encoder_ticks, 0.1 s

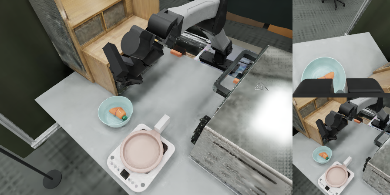R joints -7 130 138 -52 25 -1, 544 -135 131, 60 -50 -63, -40 -87 31, 0. Camera 786 218 602, -44 -43 -79, -63 77 -7
1974,3526,3614,1457,2335,2039,0

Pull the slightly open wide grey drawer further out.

1966,3589,3678,1425,2357,2036,0
